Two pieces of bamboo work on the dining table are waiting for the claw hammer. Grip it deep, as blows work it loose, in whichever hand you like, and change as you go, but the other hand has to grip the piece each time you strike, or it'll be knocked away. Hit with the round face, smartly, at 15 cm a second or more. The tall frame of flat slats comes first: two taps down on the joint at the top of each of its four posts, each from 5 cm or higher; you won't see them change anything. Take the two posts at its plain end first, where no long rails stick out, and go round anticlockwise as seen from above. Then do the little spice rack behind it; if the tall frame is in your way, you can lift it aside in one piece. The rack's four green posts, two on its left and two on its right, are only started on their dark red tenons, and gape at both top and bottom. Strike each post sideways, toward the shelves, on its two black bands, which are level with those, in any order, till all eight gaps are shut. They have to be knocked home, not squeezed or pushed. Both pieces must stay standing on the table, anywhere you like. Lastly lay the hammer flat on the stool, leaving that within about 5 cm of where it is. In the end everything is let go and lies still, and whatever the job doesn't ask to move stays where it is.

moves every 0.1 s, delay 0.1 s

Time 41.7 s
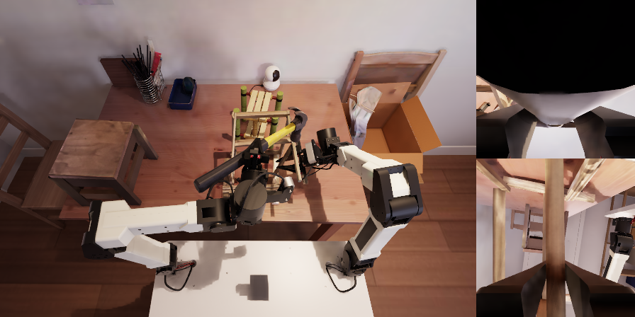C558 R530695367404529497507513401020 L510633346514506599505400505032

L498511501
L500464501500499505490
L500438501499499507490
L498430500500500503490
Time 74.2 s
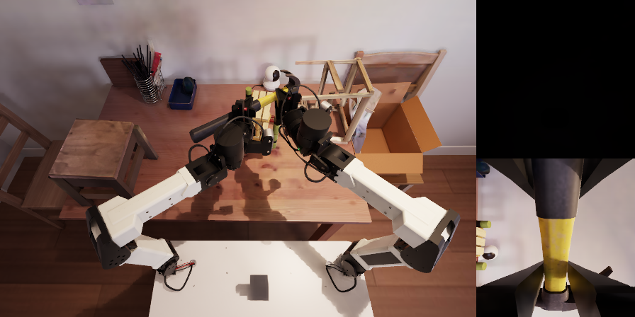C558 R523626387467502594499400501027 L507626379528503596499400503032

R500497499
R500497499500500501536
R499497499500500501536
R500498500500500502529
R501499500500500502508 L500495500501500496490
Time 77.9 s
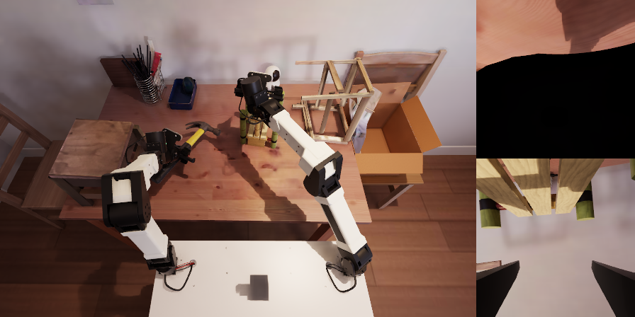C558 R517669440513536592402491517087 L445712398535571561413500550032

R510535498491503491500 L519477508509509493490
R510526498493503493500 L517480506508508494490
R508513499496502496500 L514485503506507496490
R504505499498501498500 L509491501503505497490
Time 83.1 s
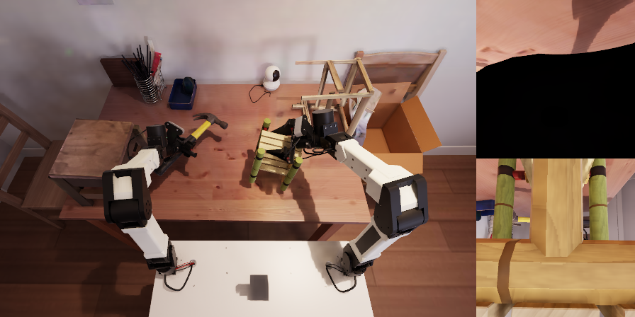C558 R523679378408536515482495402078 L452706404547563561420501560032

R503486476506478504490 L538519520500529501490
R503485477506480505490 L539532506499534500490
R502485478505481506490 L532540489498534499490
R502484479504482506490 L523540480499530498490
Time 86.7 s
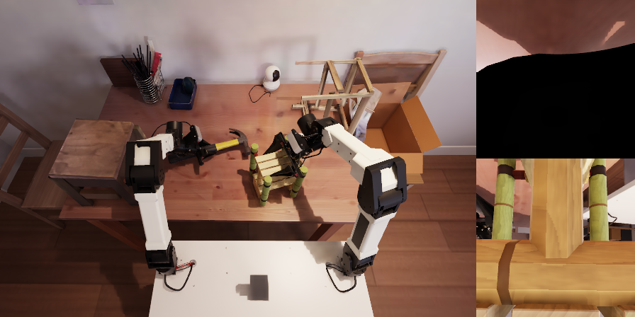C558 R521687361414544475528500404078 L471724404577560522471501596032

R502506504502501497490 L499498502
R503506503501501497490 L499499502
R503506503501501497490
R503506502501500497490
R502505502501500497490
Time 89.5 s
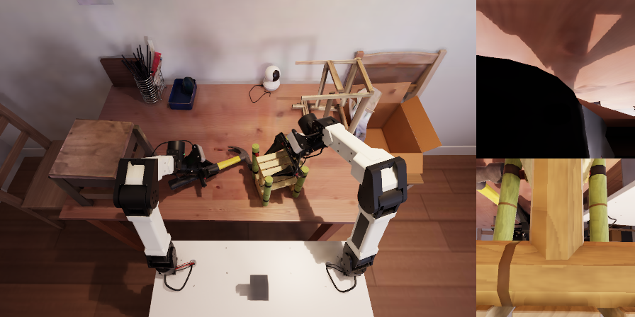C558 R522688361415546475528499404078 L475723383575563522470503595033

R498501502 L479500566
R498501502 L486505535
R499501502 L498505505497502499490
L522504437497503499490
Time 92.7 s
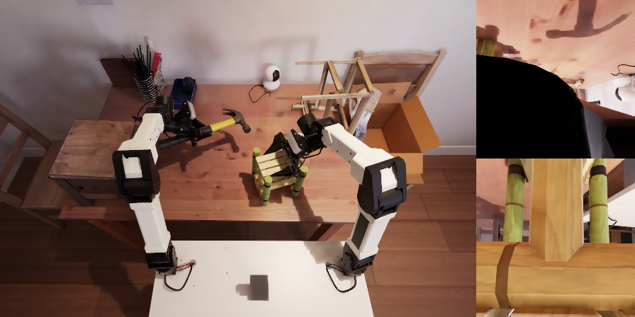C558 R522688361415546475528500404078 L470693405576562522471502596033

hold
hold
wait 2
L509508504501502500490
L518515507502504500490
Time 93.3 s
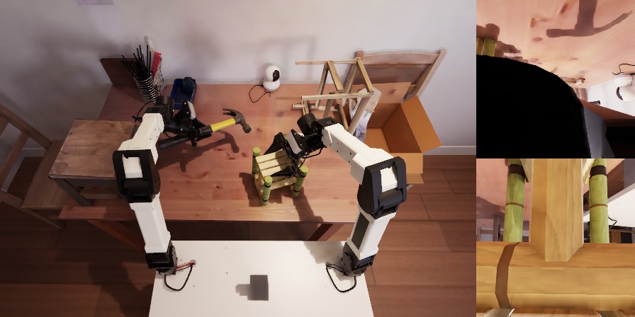C558 R522688361415546475528500404078 L470693405576561521472502596033

L531527514503506500490
L541534518504509500490
L544538521505509501490
L544537521506509501490
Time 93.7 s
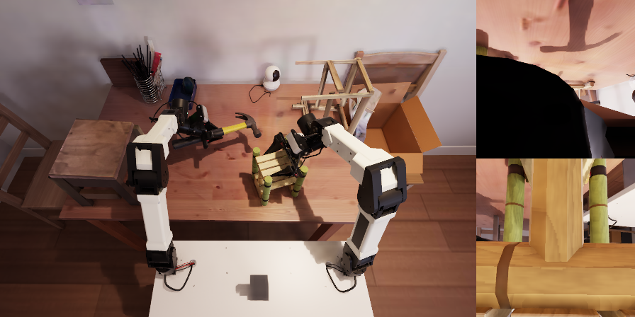C558 R521688361415546475528500404078 L483704409579560515482500598033

L543536522507509501490
L542537523507509501490
L533531518506507501490
L525524514505505501490
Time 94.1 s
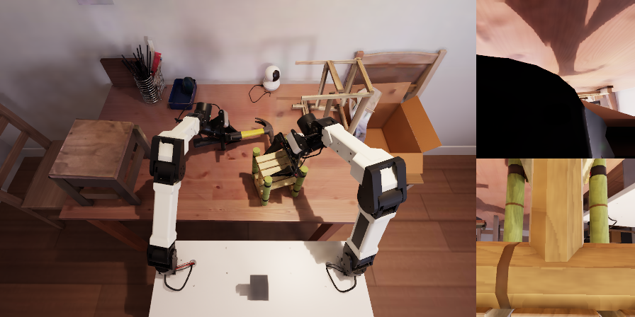C558 R521688361415546475528500404078 L500719415581559508495494600033

L512511510504502501490
L503502507503500501490
L508499449
L517500393
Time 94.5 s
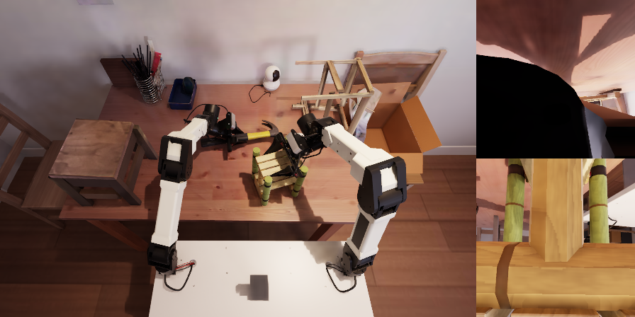C558 R521688361415546475528500404078 L504723414581558506498492600033

L513497446
L508490527506503498490
L501494557502505496490
L488500563
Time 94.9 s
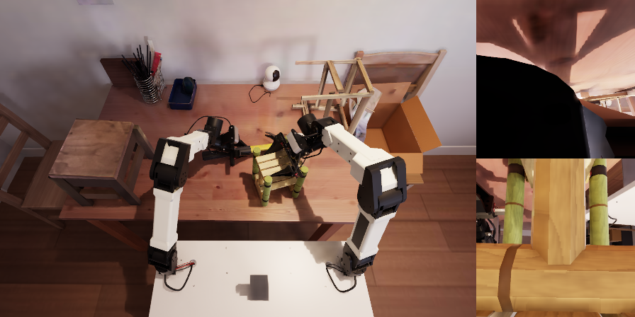C558 R522688361415546475528499404078 L508722404581558506499490599033

L485505539499498503490
L492507510498498503490
L510505441
L523502388
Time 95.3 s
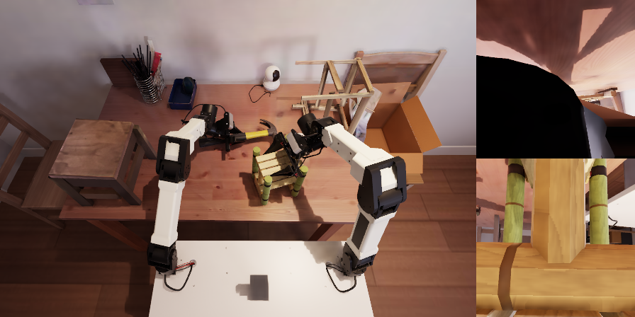C558 R522688362415546476528501404078 L503723414581558508497491600033

L517495445
L506488531506502498490
R500501502 L500493562503504496490
L486501571
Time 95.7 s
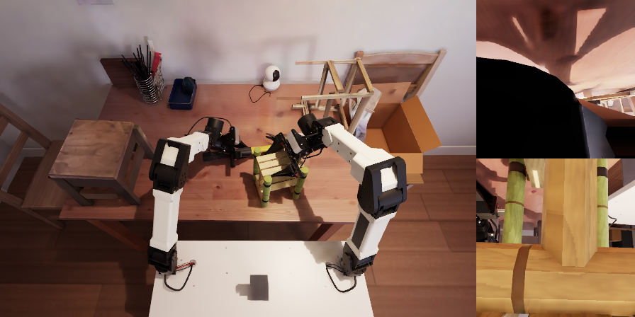C558 R522688361415546475528500404079 L509722402581558506500490600033

L484490544499498503490
L491474513498499503490
L500447498
L504428499
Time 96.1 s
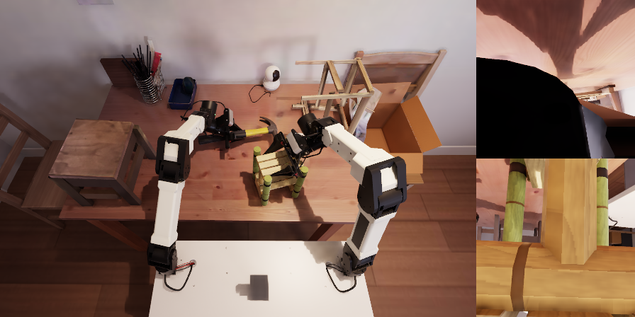C558 R522688362415546476528502404079 L503716418580559507498491600033

L501433500
L498448500
L497479498498499502490
L497500499497498503490
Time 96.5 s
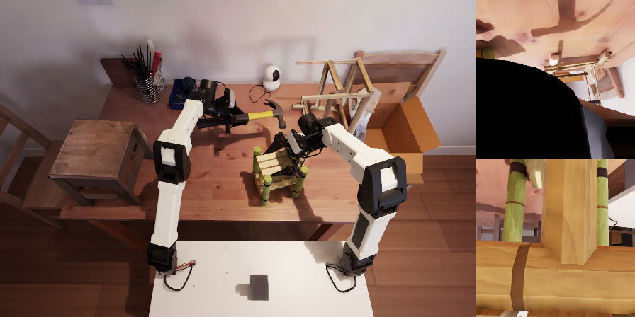C558 R522688362415546476528502404079 L506692419582557507500488599033

L506507457497498503490
L507507442499498503490
L517495404504499501490
L512487465508500498490
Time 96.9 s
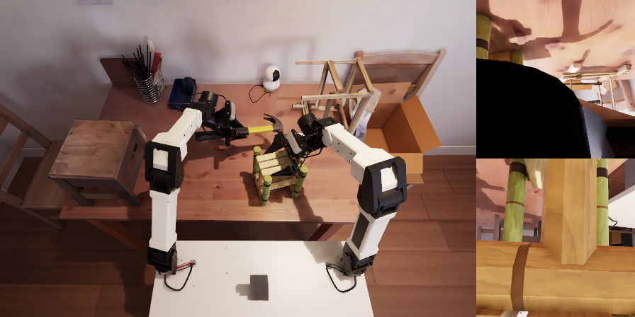C558 R522688362415546476528502404079 L505696401579561506497494600033

L504490519504504498490
L502497557499507495490
L489500577
L483504554501497503490
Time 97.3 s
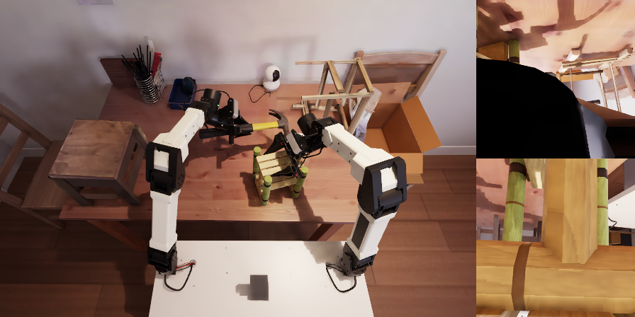C558 R522688361415546475528502404079 L508691410582557506501489599033

L489508515498498504490
L501504495497500503490
L507499496
L502499500
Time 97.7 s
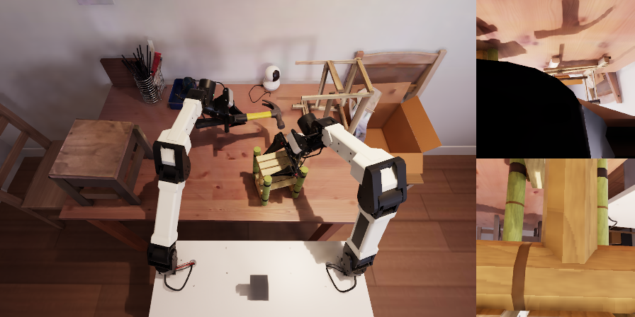C558 R522688362415546476528501404079 L505693418581559506499491600033

L498499503
L498498503
L499498502
hold
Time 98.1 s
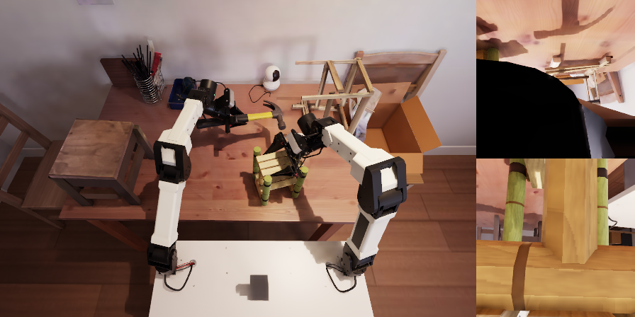C558 R522688362415546476528501404079 L505693418581559506499491600033

hold
hold
hold
hold
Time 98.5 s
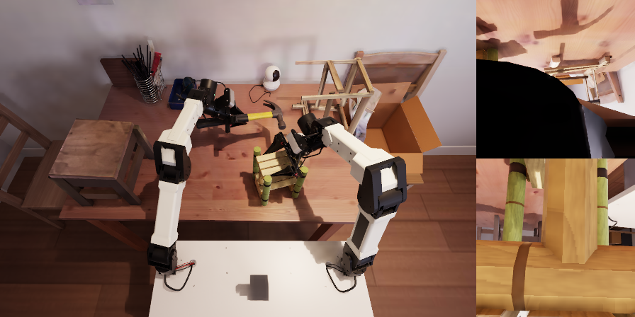C558 R522688362415546476528501404079 L505693418580559507499490600033

hold
hold
hold
R500500500500500500514 L493494500500498500490
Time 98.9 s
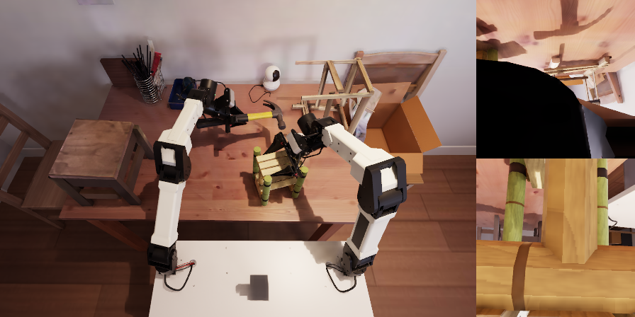C558 R522688362415546476528501404079 L505693418580559507498490600033

R500501500500500500508 L487487501500495501490
R500501500500500500507 L471473501500489501490
R499497500 L460463501500484501490
R499496500 L450456498500480501490
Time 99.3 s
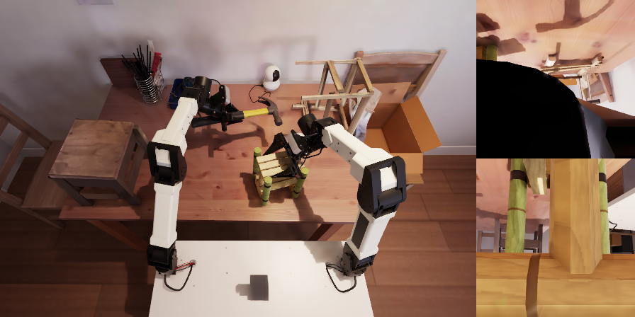C558 R522690362416548476528500404086 L498686418579560513490491599033

R499496500 L447455495501478501490
R499496500 L446458489500476501490
R499497499 L445461486500476501490
R500492498 L442466485501475501490
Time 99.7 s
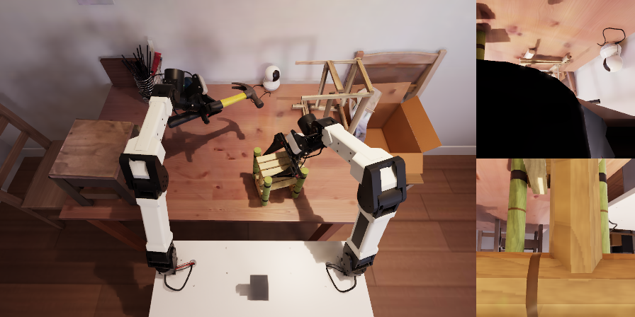C558 R522690362416548476528501404086 L478668414572561534464491593033

R502488496 L439470484501474500490
R505477497 L435477484502474500490
R508468499499501500500 L432481484502474501490
R517468499499509500500 L430487483502475502490
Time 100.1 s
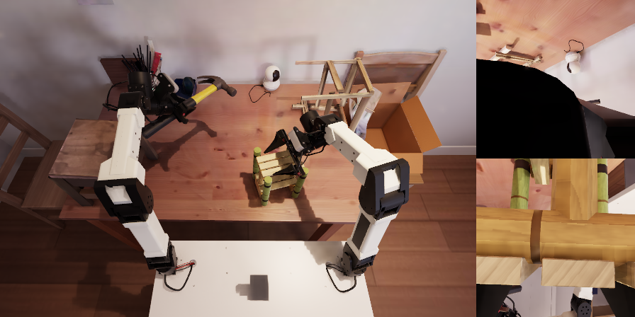C558 R523683363415548478527503404086 L456657405559560554437493577033

R524474498498517499500 L429490483502475502490
R527481500498522499500 L428496482502477502490
R527486502498524499500 L427499482502478503490
R521492502498520499500 L428501480502479503490
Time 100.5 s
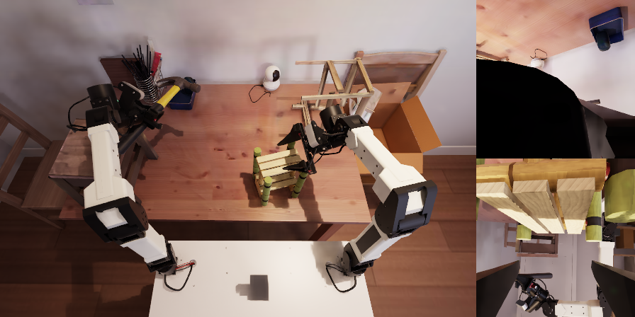C558 R532673361412547496507503400086 L430654396541560569417494556033

R515495502498515500500 L430501477502480503490
R507500502498508500500 L434500472502481503490
R502502501498503499500 L437500468502482503490
R500502500 L441501462502482502490
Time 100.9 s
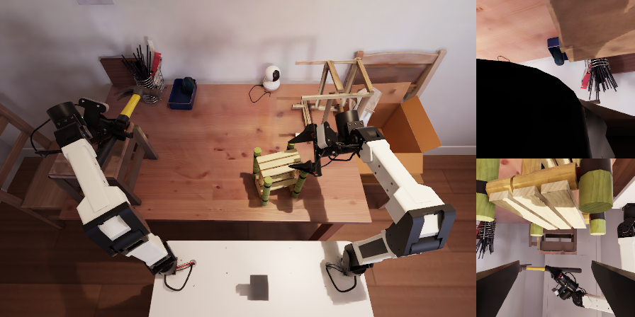C558 R537670362412546510491503400086 L404655386521561577405493531033

R500502500 L444502458502482502490
R500502499 L454505462502484502490
R500503499 L463507468501487503490
R500502499 L477511481502493503490
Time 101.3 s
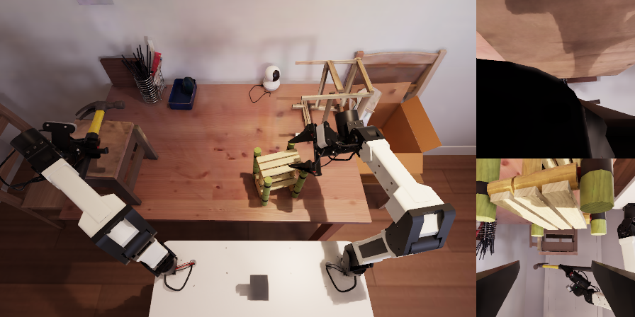C558 R537671362412547510490502400086 L385657370502560580400494507033

L484514489502496503490
L492517498502499503490
L494519501502500504490
L494517502502501504490
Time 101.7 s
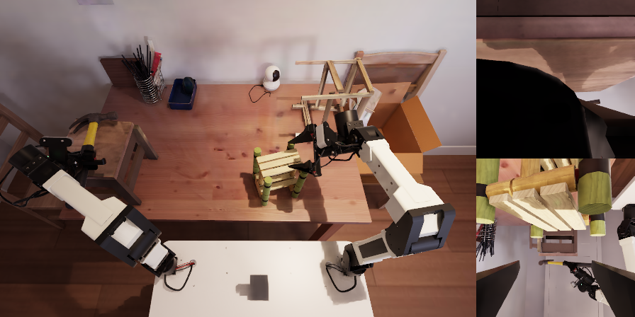C558 R537671362412547509490501401086 L381664365498561579400495501033

L494515503502501504490
L494507503502500504490
L494500503502500504490
L494499502501500503490
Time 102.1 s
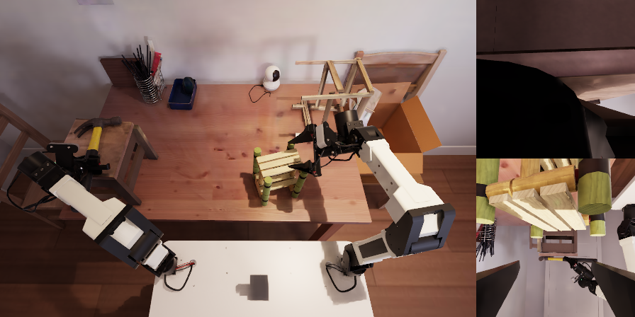C558 R537671362412547509490501401086 L381670365498560580400494502033

L495499502
L495499502
L495499502
L495500501
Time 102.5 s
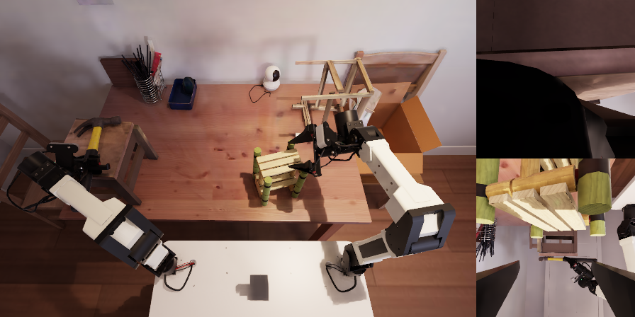C558 R537671362412547509490501400086 L381670365497559580400493502033

L496500501
L498501500
hold
hold
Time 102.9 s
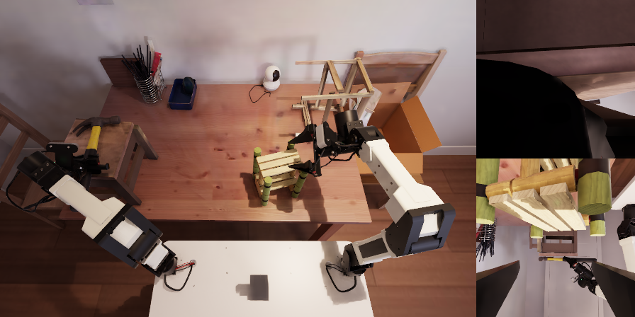C558 R537671362412547509490501400086 L380670366497559581400491502033

L499500499500499500534
L499500499500499500534
L499503498498499500528
L498518493493496496508
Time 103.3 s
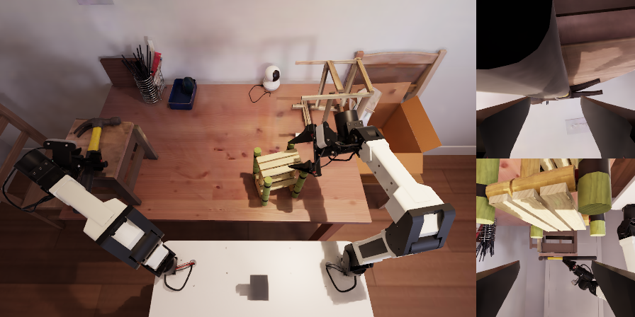C558 R537671362412547509490501400086 L380665367497553585401487505061

L498518493493496496500
L498510496496497498500
L499505498497498499500
L500494495
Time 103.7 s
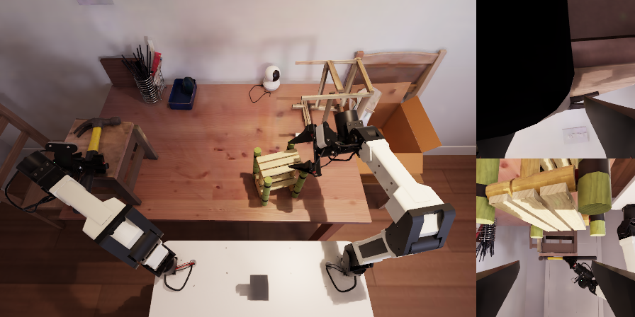C558 R537671362412547509490501400086 L380668366496558582401490503065

L501484492
L502472487
L504466484
L506463478
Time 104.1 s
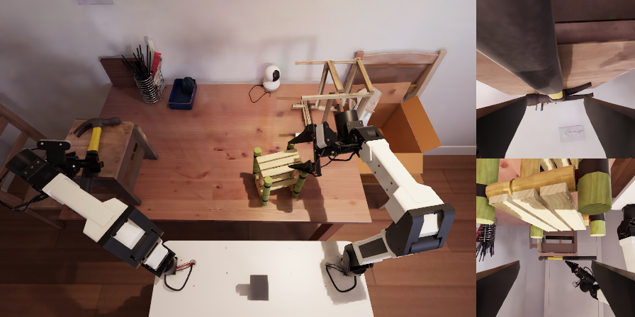C558 R537671362412547509490501400086 L379661362494559581401489501065

L507466474
L507476478
L507484484500502498500
L505493492
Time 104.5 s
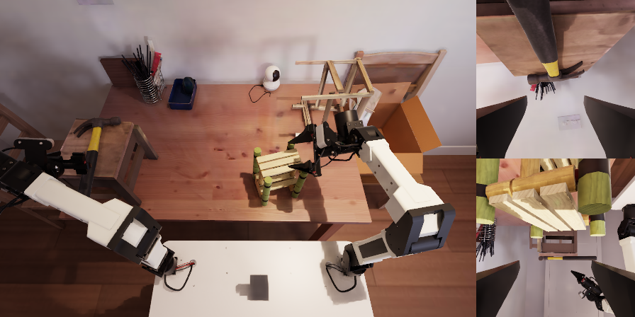C558 R537671362412547509490501400086 L380648354494559581401489500065

L504498497
L503500500
L502499501
L502499501
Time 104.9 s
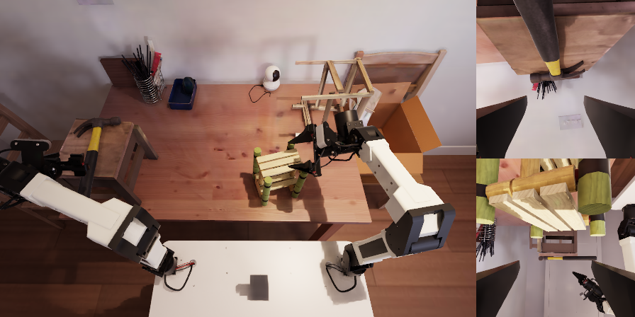C558 R537671362412547509490501400086 L380647352495559581400490501065

L502499501
hold
hold
hold
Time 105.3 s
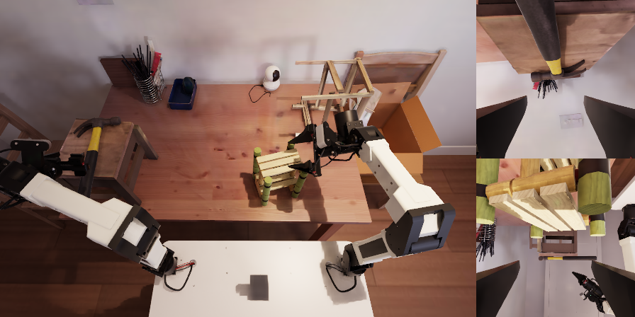C558 R537671362412547509490501400086 L381647352496559581400490502065

hold
hold
hold
hold
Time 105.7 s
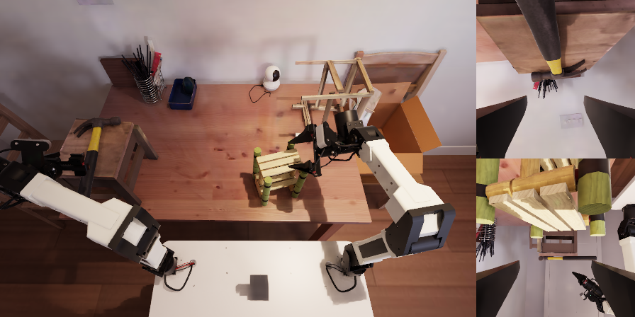C558 R537671362412547509490501400086 L381647352496558581400491502065

hold
hold
hold
hold
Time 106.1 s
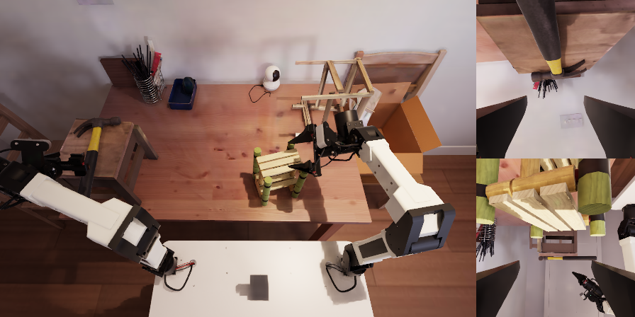C558 R537671362412547509490501400086 L381647352496558581400491502065

hold
hold
hold
hold
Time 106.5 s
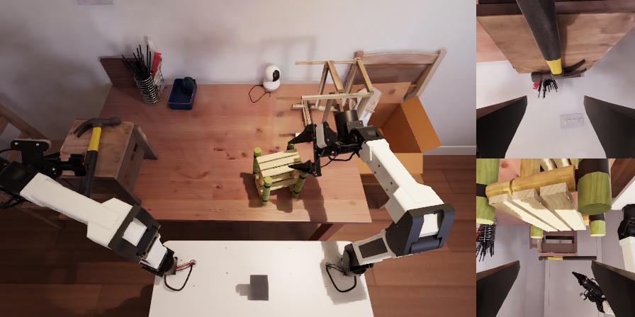C558 R537671362412547509490501400086 L381647352496558581400491502065

done
